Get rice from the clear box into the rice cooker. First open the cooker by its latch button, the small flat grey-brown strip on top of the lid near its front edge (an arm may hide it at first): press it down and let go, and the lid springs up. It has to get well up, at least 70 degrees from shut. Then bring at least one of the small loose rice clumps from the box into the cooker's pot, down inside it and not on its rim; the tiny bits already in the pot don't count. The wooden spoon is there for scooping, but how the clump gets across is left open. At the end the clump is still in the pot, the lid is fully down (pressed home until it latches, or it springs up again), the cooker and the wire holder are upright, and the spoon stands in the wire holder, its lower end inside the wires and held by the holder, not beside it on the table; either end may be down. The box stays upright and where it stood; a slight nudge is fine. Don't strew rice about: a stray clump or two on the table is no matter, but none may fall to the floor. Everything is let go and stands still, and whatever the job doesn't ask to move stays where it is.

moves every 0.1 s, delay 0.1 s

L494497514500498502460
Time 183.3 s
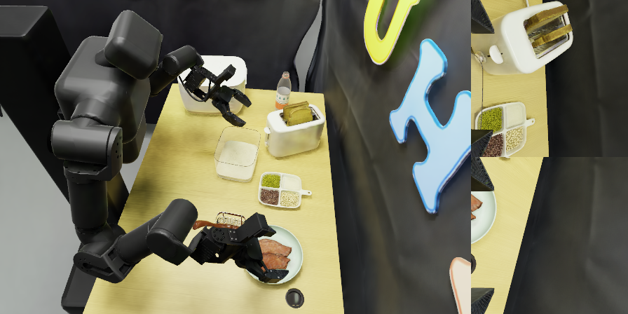C549 R541709345579558518521502402108e419700349 L523708480580557481478498402108e405699512

L489494527500496503460
L489490536500494503460e504502499
L493494526500496502460e504499506
L495494532502495502460
L488494531501496503460
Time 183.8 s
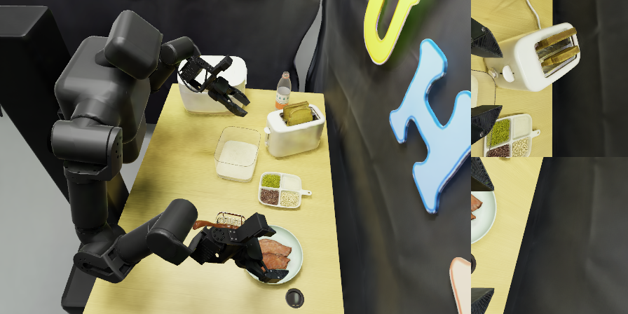C549 R541709345579558518521502402108e419700349 L517706490577561484483496402055e406698513

L489493542501494503460
L492496529501496503466e491484528
L491497529501496503479e486478531
L485497531500496505494
L484496537501494505500
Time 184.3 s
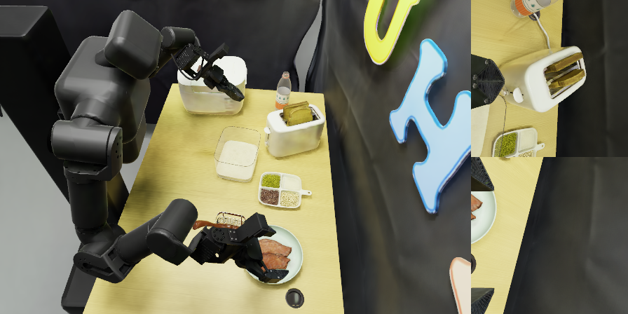C549 R541709345579558518521502402108e419700349 L512702504575565488489495401000e402691525

L491497527501496503500
L488498525501496503500e476471520
L483497528501495504500e469464520
L477499533502495506500
L485499523500497504500
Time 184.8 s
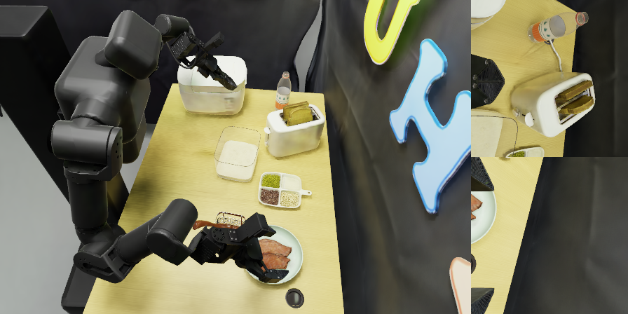C549 R541709345579558518521502402108e419700349 L505700518571570495497495400000e392679535

L485498523500496503500e479477505
L479498525500496504500e473471503
L474500531502495505500
L483500522501496503500
L482499519500496503500e480478498
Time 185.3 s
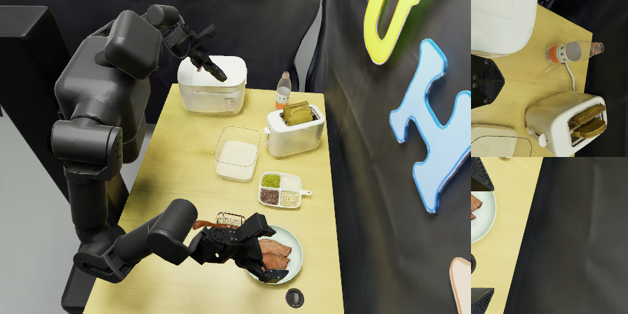C549 R541709345579558518521502402108e419700349 L495699531567575499504495400000e382668536

L475500522500496504500e475471496
L470502528501494506500
L480501518501496504500
L479501516501496503500
L473501519500496504500e478477486
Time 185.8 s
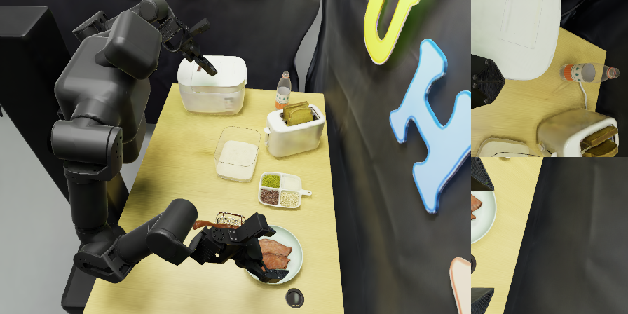C549 R541709345579558518521502402108e419700349 L484699540562579504511496401000e374660533

L470501523500495505500e475470485
L477502517501496504500
L477502516501496503500
L472502518500496504500e483478484
L470501521500495504500e481469483
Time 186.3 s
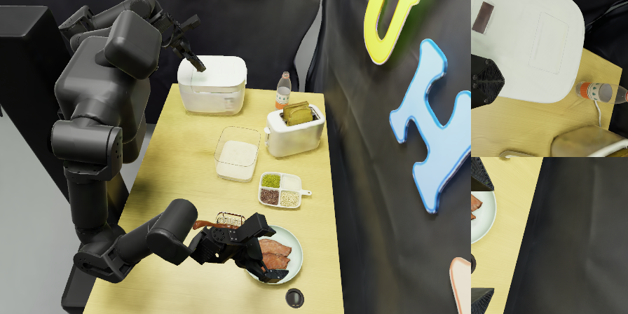C549 R541709345579558518521502402108e419700349 L472700549556582507518496402000e366653526

L476503515501496504500
L477502514500496504500
L473501517500496504500e489477487
L470502522501495504500e488473485
L476503515500496504500
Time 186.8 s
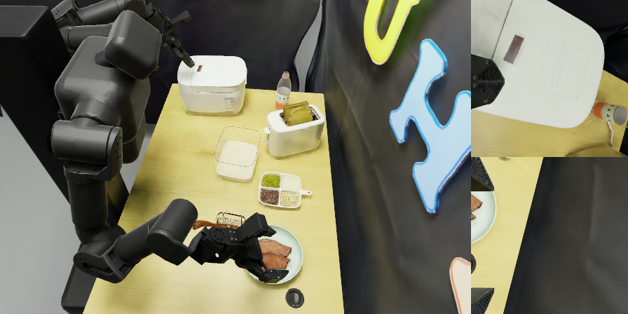C549 R541709345579558518521502402108e419700349 L459701557551586511525498403000e359642519

L481502511500497503500
L483501511500497503500
L484501511500497503500e497486494
L487500508e497485495
L488501506500498502500
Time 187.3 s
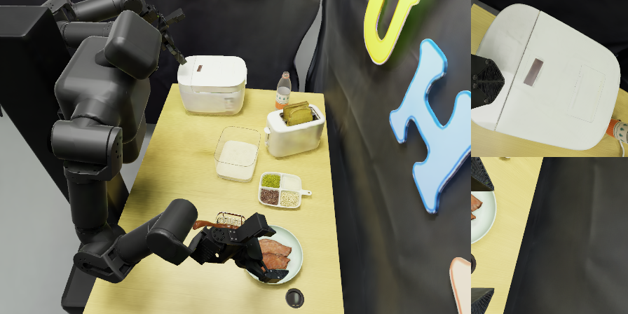C549 R541709345579558518521502402108e419700349 L450702563546588514530499405000e357636515

L490502505
L492501505
L493501504500499501500
L494501504
L493501504500499501500
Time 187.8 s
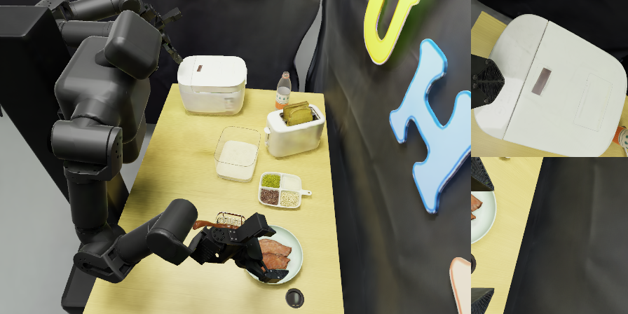C549 R541709345579558518521502402108e419700349 L446702566544589515532500405000e356633513

L494501503
L497500502
hold
hold
hold
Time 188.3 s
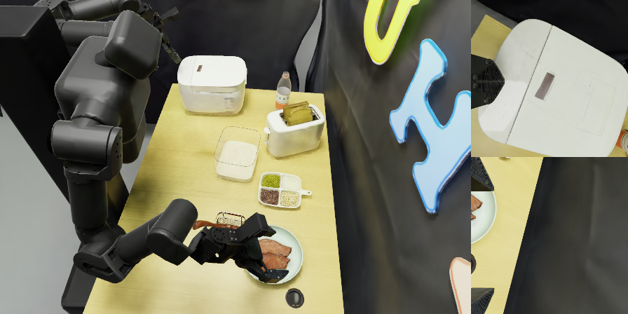C549 R541709345579558518521502402108e419700349 L445702567543589515532500405000e356633514

L514504504
L528507508
L526506506
L525506506e515498529
L530508508e519496534
L523507506
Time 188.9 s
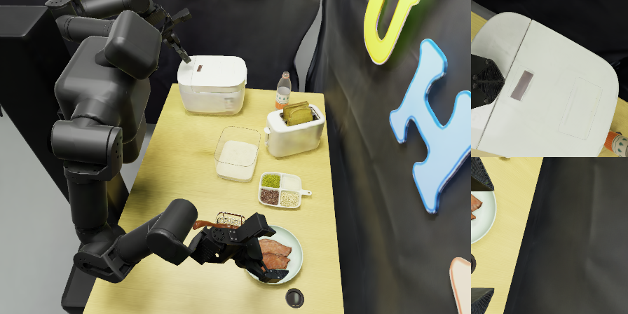C549 R541709345579558518521502402108e419700349 L457705570543589515533500406000e362635526

L522512504
L526519505
L521515501
L508510499
L502509500
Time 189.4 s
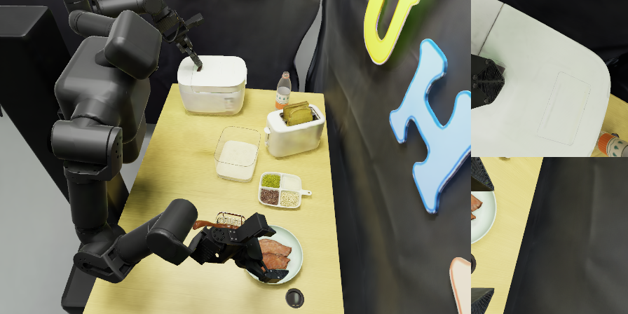C549 R541709345579558518521502402108e419700349 L467711572543589515532500405000e370637537

L501508500
L501507499
L501505500
L500505499
L499504499
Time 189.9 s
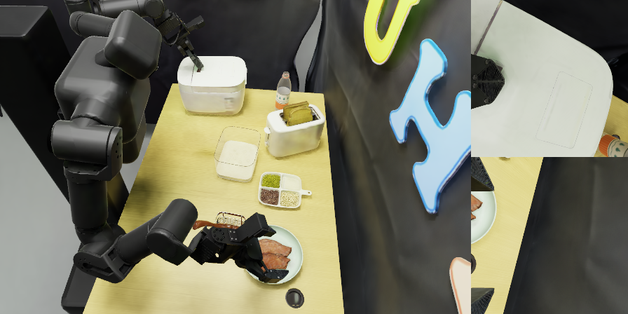C549 R541709345579558518521502402108e419700349 L468714573544589515532501405000e370638537

L498504499
L496493498
L494482499
L485470501
L475465499
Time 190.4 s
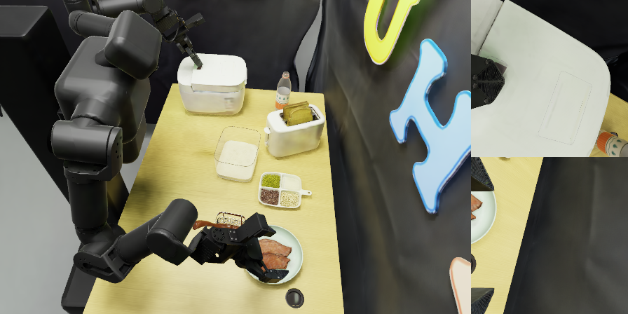C549 R541709345579558518521502402108e419700349 L466709572543589514532499405000e369636536

L472471492
L475479484
L479484481e484483473
L486489489e490483481
L491495488500501502500
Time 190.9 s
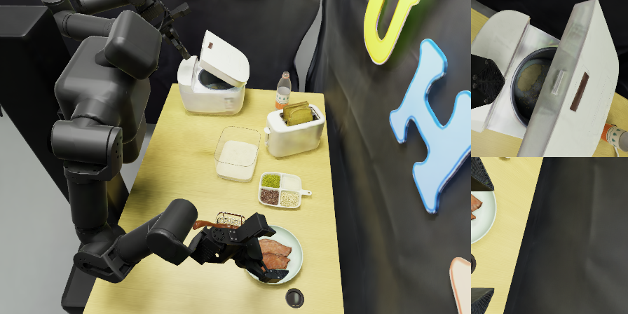C549 R541709345579558518521502402108e419700349 L455697566544589515532500405000e361630524

L496498484500503503500
L497499485501503503500
L498499488501503502500
L498500490
L498500492500502501500
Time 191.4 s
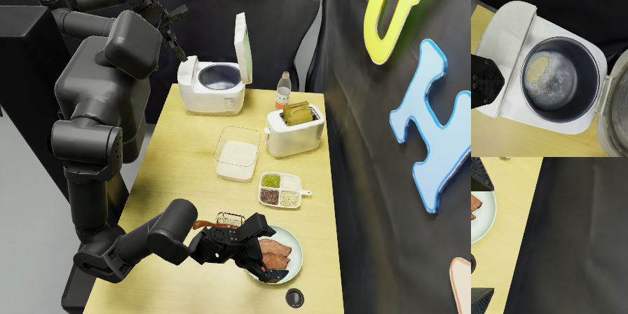C549 R541709345579558518521502402108e419700349 L453696559541590513528501404000e359626521

L498500493e499492497
L498499494501501501500e499491497
L498500493500501502500
L499500494500502501500
L499500497
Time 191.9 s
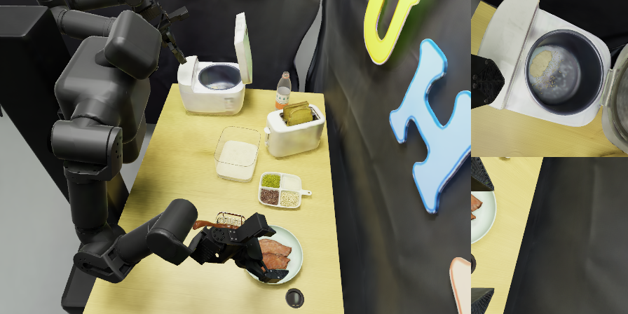C549 R541709345579558518521502402108e419700349 L452696555540591512526501403000e359623519

hold
hold
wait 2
L502500499e501499502
L509502495499501499500e503501507
L519504489497504498500e507504514
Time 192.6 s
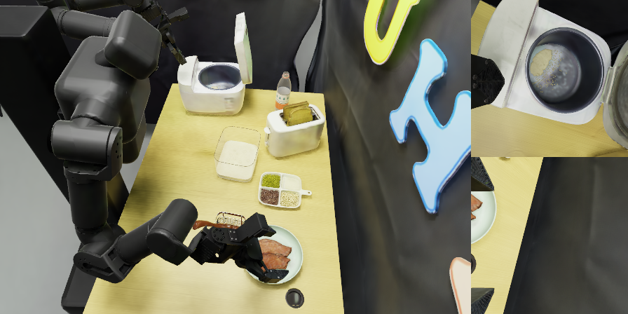C549 R541709345579558518521502402108e419700349 L453696554540591511525501403000e359624520

L527506482494506496500e510508521
L535507476492507495500e513512526
L540508469491509494500e518514531
L545507463490510494500e523515534
L546506456489511495500e530516538
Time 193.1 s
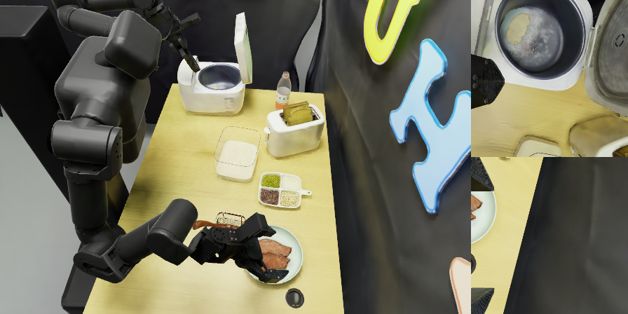C549 R541709345579558518521502402108e419700349 L469699542548588495512488401000e366628532

L547504450488513495500e536517540
L545502445487513496500e541516539
L542501441488513497500e548515538
L538501437489514499500e554513536
L532501434489515501500e560509533
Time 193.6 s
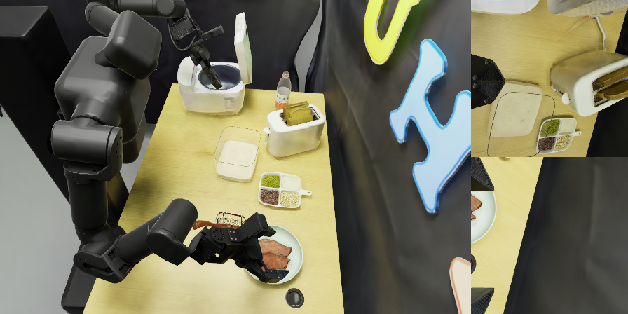C549 R541709345579558518521502402108e419700349 L492700514549580466489467406000e387636551

L526501434491515502500e565505528
L518502436494515504500e567501522
L511504439496514506500e570497516
L506507444498513507500e571492509
L500511450501513508500e570487503
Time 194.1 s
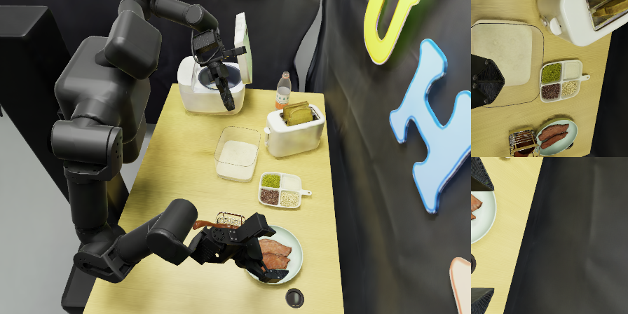C549 R541709345579558518521502402108e419700349 L503701481532577445468454417000e420637563

L496514457504512509500e569483496
L492518466507511509500e566480490
L490521474510509508500e562477484
L492522485513508507500e557471479
L493522493515507506500e552471475
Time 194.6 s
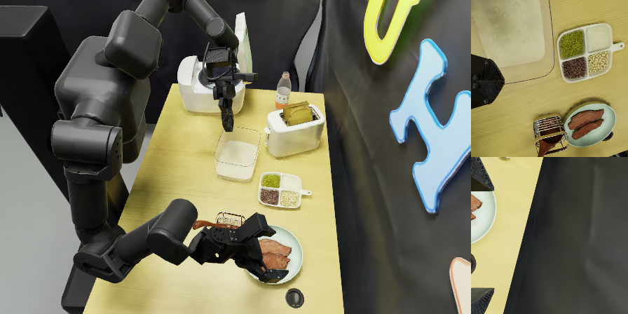C549 R541709345579558518521502402108e419700349 L500709462510586450460457419000e453627559

L495523501516505505500e546472472
L496522508517504504500e540471470
L499520515517503503500e533472470
L502517518516502502500e528474470
L504514520516501501500e523477471
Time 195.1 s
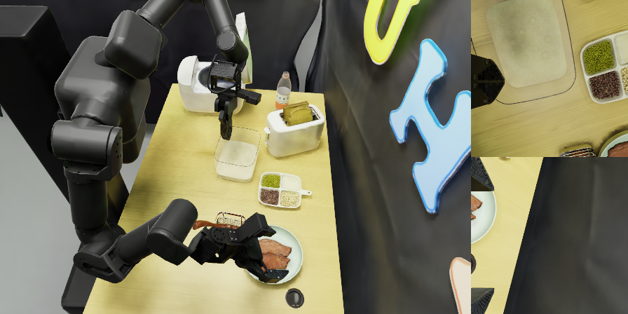C549 R541709345579558518521502402108e419700349 L498719464499597476456478413000e474613545

L505511521515501500500e518480474
L506508519512500499500e513483477
L506506517510500499500e509486482
L504504514508500499500e507490486
L503502509505500499500e504494492
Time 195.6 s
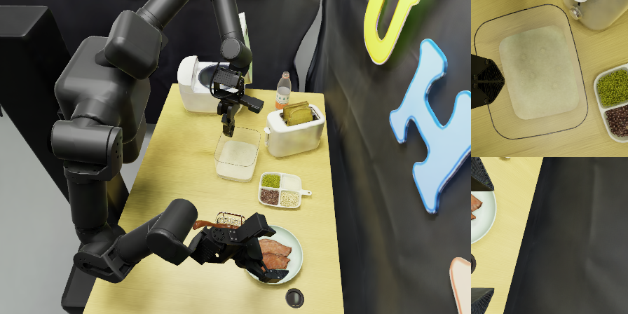C549 R541709345579558518521502402108e419700349 L500724473499600497455497411000e482604534

L501501504e501497497
L500501502
L500500501
L500500501
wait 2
L506509497500498500524
L512518492500497500524
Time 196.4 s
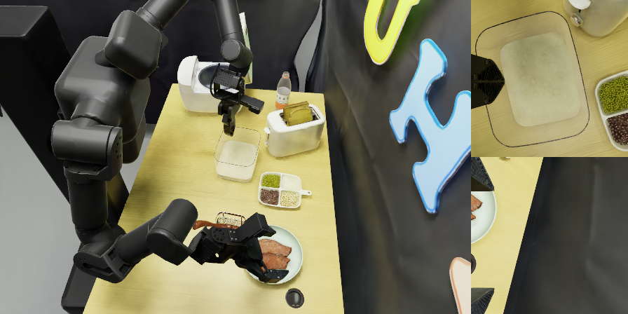C549 R541709345579558518521502402108e419700349 L501724474500600500455500411002e484603531

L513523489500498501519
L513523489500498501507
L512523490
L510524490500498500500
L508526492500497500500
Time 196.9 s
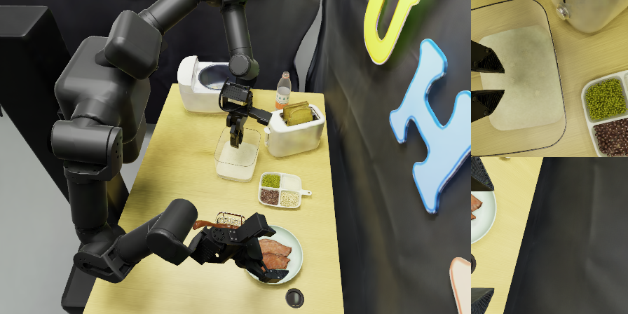C549 R541709345579558518521502402108e419700349 L508735470500600501459501409023e491610524

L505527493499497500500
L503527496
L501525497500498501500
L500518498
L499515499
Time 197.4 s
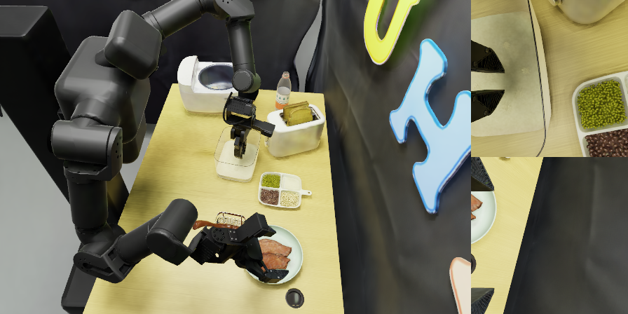C549 R541709345579558518521502402108e419700349 L511747468500600500463500407023e496618519

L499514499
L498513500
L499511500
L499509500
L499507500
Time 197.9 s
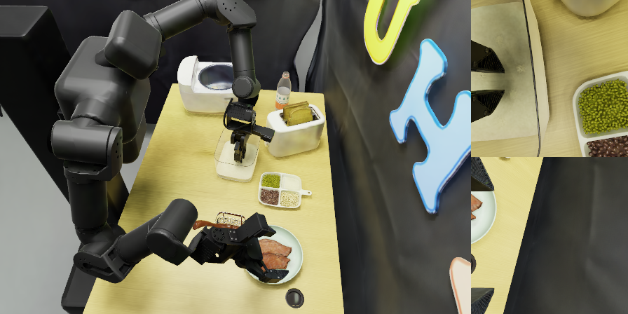C549 R541709345579558518521502402108e419700349 L511753467500600500463500407023e497622517

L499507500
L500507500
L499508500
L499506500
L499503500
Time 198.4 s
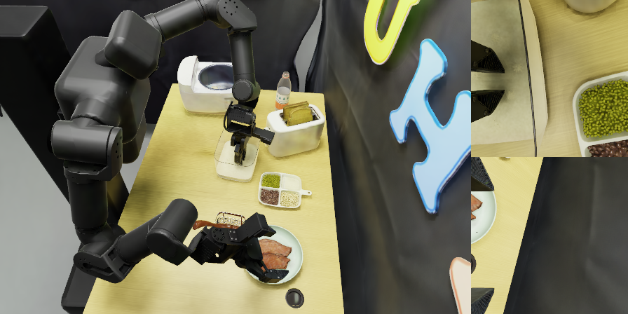C549 R541709345579558518521502402108e419700349 L511756467500600500463500407023e498624516

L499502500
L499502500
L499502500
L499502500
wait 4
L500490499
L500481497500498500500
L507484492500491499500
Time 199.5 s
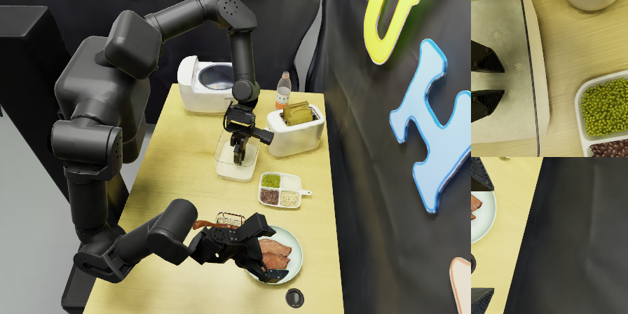C549 R541709345579558518521502402108e419700349 L510755467499600500463500407023e498624516

L512492487499486499500
L509498490500491499500
L506503494500495499500
L505505494500495500500
L505505495500495500500
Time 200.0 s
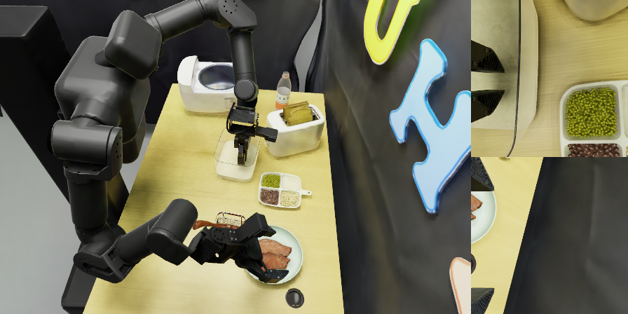C549 R541709345579558518521502402108e419700349 L513753463500600500478500402023e498624516

L505504495500496500500
L503502497
L502502499
L502503499e499507503
L502505499e499508503
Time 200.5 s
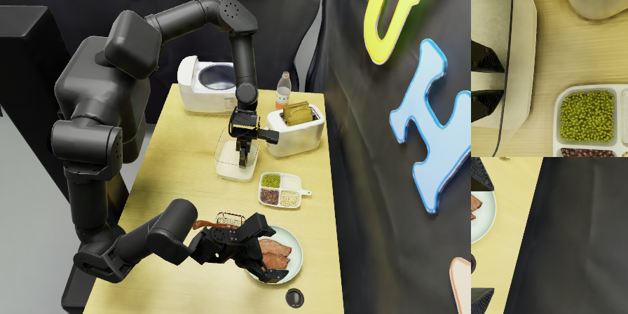C549 R541709345579558518521502402108e419700349 L514756462499600500483500401023e498627514

L501503499
hold
hold
hold
hold
L501500499500500499483
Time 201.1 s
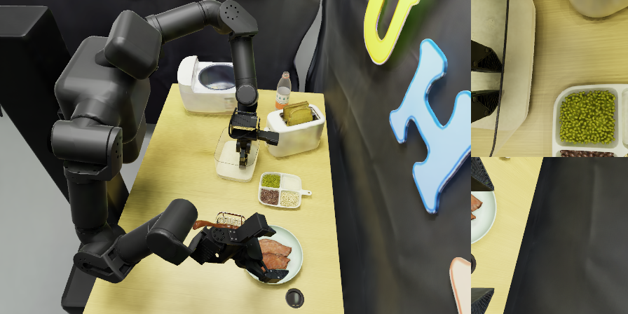C549 R541709345579558518521502402108e419700349 L514757462499600500483500401024e498629515

L501500500500500499483
L501500500500500500488
hold
hold
hold
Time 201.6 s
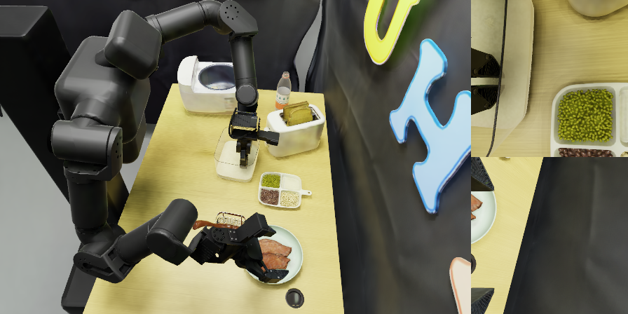C549 R541709345579558518521502402108e419700349 L514757462500600500483500401010e498628516

L500488501
L500476501
L502457500
L503443498
L501439503499498496500
L498441510499495494500e473473538
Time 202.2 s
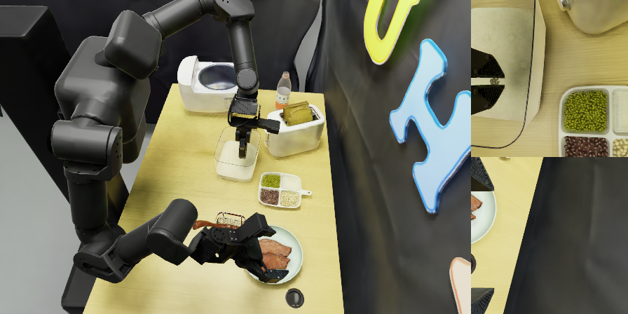C549 R541709345579558518521502402108e419700349 L513740463499600501484501401010e494618522

L490445519499491493500e463481548
L486448523499489491500
L490469514499494494500
L497490502
L501498500
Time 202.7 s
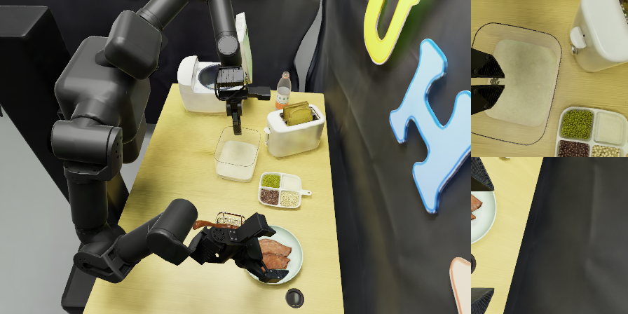C549 R541709345579558518521502402108e419700349 L509719472510600501497502400010e479610540

L501498499
L501498499
L501498499
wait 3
Le499501501
L499498497497500500500e496504505
L498496494495500500500e492508511
L498493492492501500500e487513516
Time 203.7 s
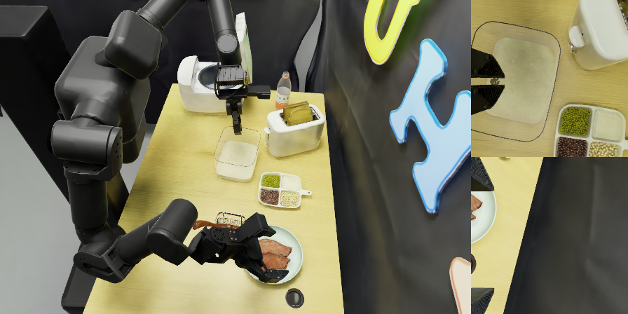C549 R541709345579558518521502402108e419700349 L509717471510599499497499400010e477611542

L499491492490501499500e482517521
L500488494488500498500e476520524
L500486497488500498500e470523526
L502483502488499497500e465525526
L504482508488498495500e458525525
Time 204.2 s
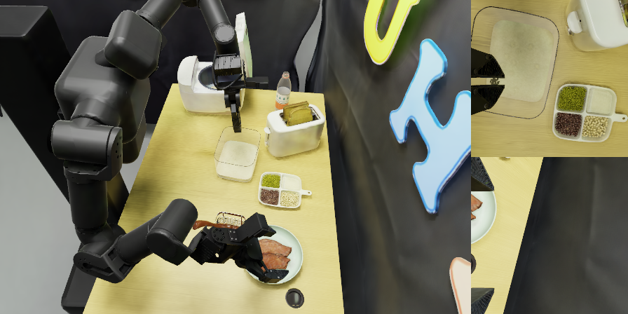C549 R541709345579558518521502402108e419700349 L508711468513597480495480402010e465620553

L504482516489498494500e452525523
L502483525491497493500e446524520
L501485534493495492500e441522516
L497488542496494492500e437520511
L492492549499493493500e435516505
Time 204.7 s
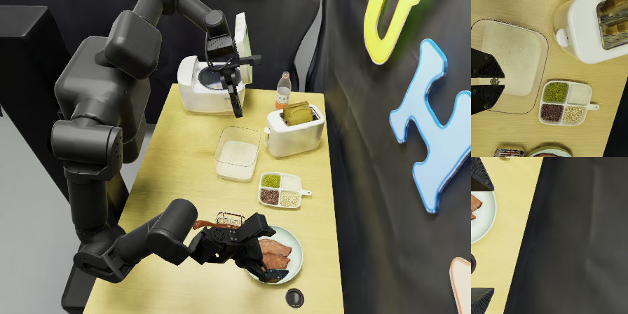C549 R541709345579558518521502402108e419700349 L509702480526590465496465406010e439632562

L488493554501492493500e434513499
L482496560504491494500e433509493
L475499563506491496500e435505487
L468501563508490498500e438501482
L463502562510490500500e442497478
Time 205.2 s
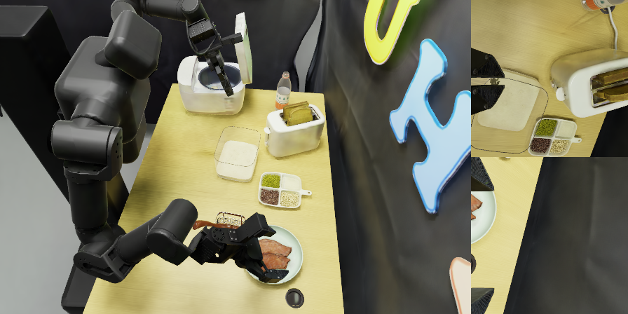C549 R541709345579558518521502402108e419700349 L500700510540588476506471404010e405638560

L458502558510491502500e448494475
L455501554511491503500e453492473
L454500549511491504500e458491472
L456499542509492504500e465490473
L460498535508493504500e472490476
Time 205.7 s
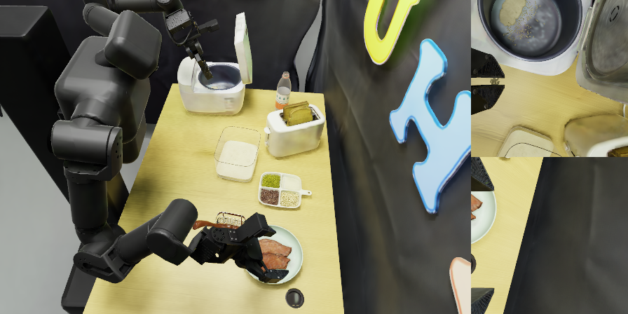C549 R541709345579558518521502402108e419700349 L478701538538592499522489403010e380635547

L466497527507494504500e479492480
L474498519505496504500e486494486
L484499512503498502500e492496492
L494500506e497497496
L498500501
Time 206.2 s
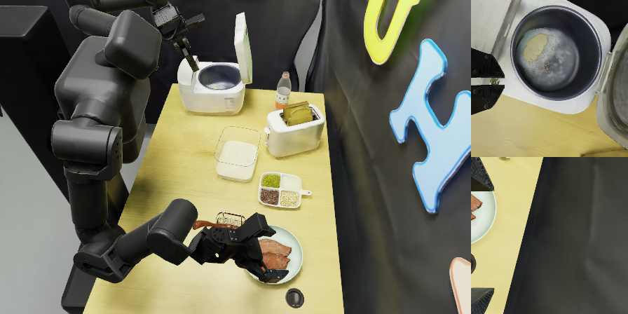C549 R541709345579558518521502402108e419700349 L465700548533594509529499404010e371632539

hold
hold
hold
L508502514
L515504527
L519505530
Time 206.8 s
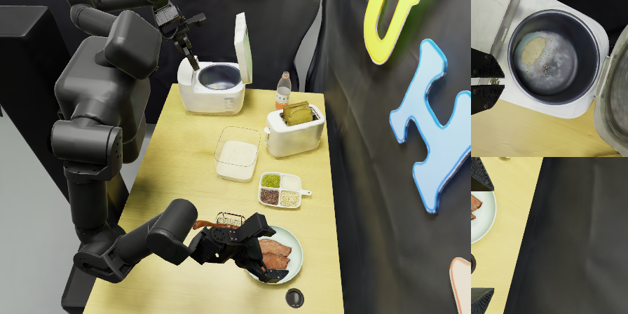C549 R541709345579558518521502402108e419700349 L466700552533594510529500404010e373632541

L512503517e512493512
L512506516e512492511
L514510525
L518512528
L517519521
